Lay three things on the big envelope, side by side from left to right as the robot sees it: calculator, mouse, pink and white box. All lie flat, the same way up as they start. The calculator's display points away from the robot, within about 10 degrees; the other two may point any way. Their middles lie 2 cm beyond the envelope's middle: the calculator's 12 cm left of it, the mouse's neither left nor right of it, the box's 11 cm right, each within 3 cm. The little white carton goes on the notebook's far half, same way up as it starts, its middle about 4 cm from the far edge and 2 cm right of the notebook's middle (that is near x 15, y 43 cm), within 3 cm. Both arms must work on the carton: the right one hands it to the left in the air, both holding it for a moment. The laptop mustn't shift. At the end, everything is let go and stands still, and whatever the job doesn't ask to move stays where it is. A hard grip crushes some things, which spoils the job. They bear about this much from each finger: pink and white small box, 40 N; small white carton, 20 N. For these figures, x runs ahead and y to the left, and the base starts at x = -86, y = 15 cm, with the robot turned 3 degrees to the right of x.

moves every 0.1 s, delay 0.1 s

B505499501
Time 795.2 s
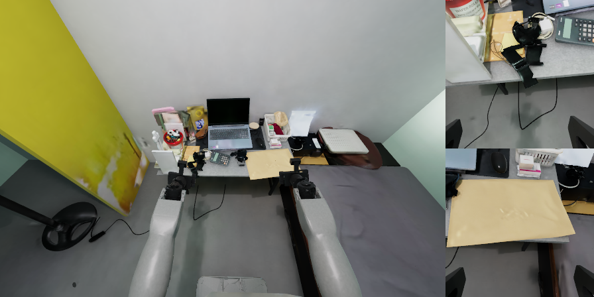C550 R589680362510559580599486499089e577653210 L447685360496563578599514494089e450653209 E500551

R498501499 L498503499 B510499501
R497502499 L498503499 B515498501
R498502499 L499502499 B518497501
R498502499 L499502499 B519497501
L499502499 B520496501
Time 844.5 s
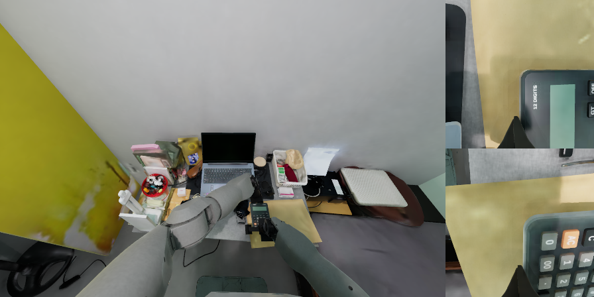C549 R553732303500599515501485599000e606644206 L557733341538591483499482402000e477627278 E500551

R513514510503501498500 L505519499
R511511510503500498500 L501518499
R508508512503500499500 L500514501
R507507513503500499500 L500511502e518502499
R507507513503500499500 L499512502e505509500
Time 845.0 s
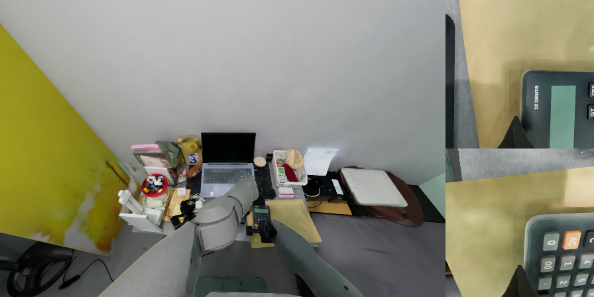C549 R555739302500599515503485599000e604645205 L561739340538591482497482402000e497622277 E500551

R507505512503500499500 L494512501
R507505512503500499500 L493512501
R507505512503500499500 L494512502
R508506512503500498500 L495512502
R508505512503500498500 L495511502
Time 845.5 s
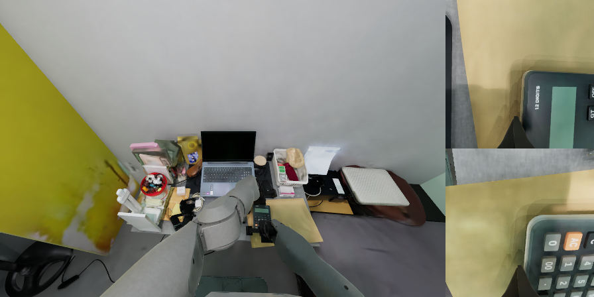C550 R557740301500599515503485599000e606646204 L563739339538591482497482402000e501621275 E500551

R508501512503500498500 L495508502
R508499512503500498500 L496505502
R507498513503500499500 L496504502
R507497512503500499500 L495503502
R508497512503500499500 L496503501
R507497511503500499500 L495504501
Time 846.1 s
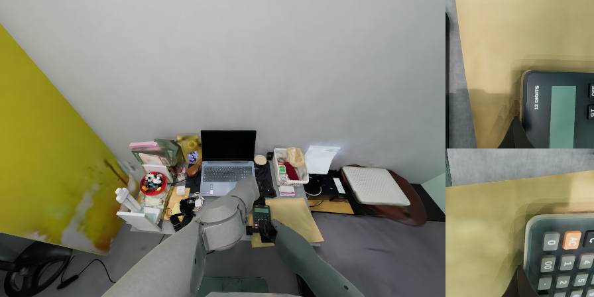C550 R555742299500599516502484599000e604648202 L560742337538591482497482402000e500623273 E500551

R506498509 L495505500e501500499
R504499506 L496505498e503500498
R503500504 L500505495
R503502502 L501505494
R502502502 L500504495
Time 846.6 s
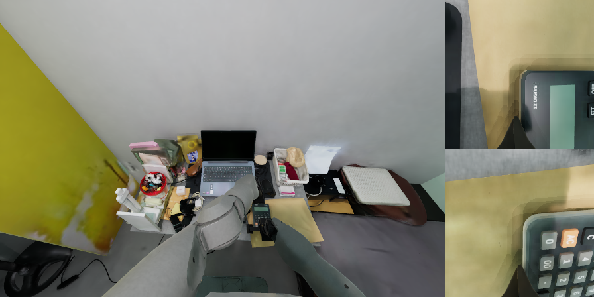C550 R556741301500599517502483599000e605648203 L559741339538591483498483402000e500623273 E500551

R502501503 L500504495
R502501503 L498505495e502500499
R502502502 L497505496e506498499
R502501503 L499503496
R503500504 L501501497
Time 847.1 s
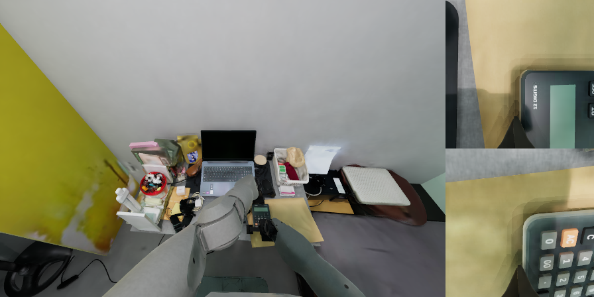C550 R556741300500599516502484599000e605648203 L559742339538591483498483401000e500623273 E500551

R503500504 L500502497
R502500504 L500502497
R503500504 L500502497
R502500504 L501501497
R502500504 L501502497
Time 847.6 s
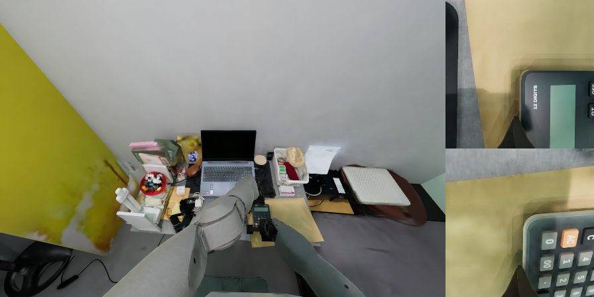C550 R556741300500599516502484599000e605648203 L559742339538591483498483401000e500623273 E500551

R502500504 L501502497
R502500504 L501501497
R502500504 L500502497
R502500504 L500502497
R502502502 L501502499
R502504500 L500502501
R503505498 L501502503
R503506496 L501502504
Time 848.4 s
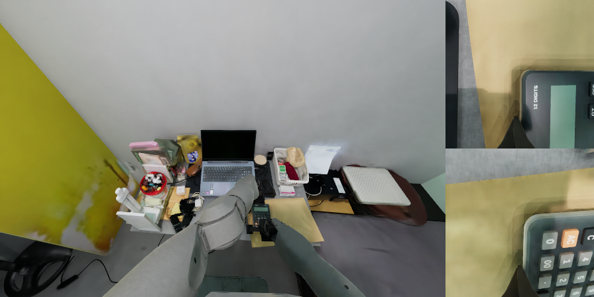C550 R555741301500598518502482598000e605649202 L559742339538591483498482402000e501623273 E500551

R503506494 L501503505
R504506493 L500502507
R504505493 L499502506
R504505493 L499501506
R503506493 L499501506
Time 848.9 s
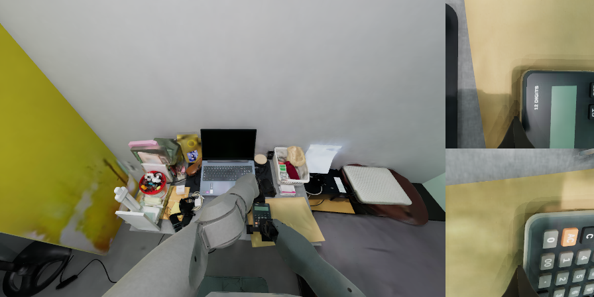C549 R556738303500598520502480598000e606648204 L561739341538590481496481402000e502621277 E500551

R503506493 L499501506
R503506493 L499501506
R503506493 L498502504
R502505493 L499502503
R500505493 L499501504
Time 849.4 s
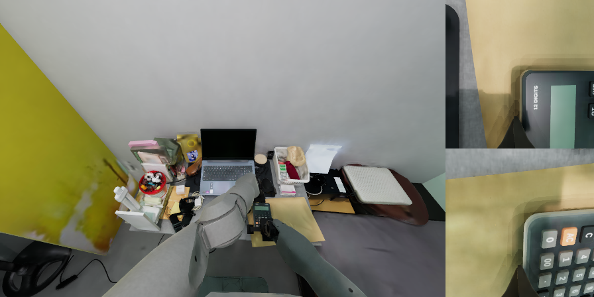C549 R557738303500598520502480598000e607647203 L561739342538590481496481402000e502621277 E500551

R499505494 L499501504
R498504495 L499501504
R498504495 L499501504
R498503496 L499501503
R499503497 L499501503
R500503498 L499501502
R500503499 L499502501
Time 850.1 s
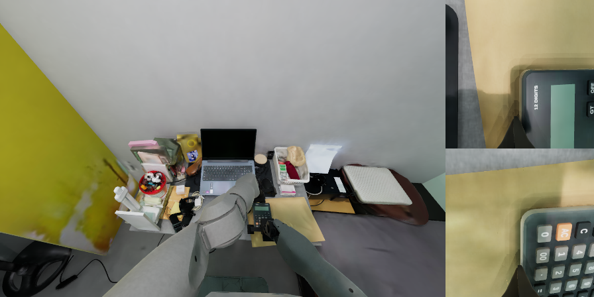C549 R558738303501598520502480598000e607647203 L561739341538591481496481402000e502621277 E500551

R500502499 L500502501
R499502499 L500502501
R500502499
R500502500
R500502500
R500502500
R500502500
R500502500
R500502500 L500502500
R500497497 L500496503
R500491494 L500491506
R500481494 L500480506
R501472496 L500470504
R501463499e514494497 L500461502e416534498
R500457501e517500497 L500457502e402544498
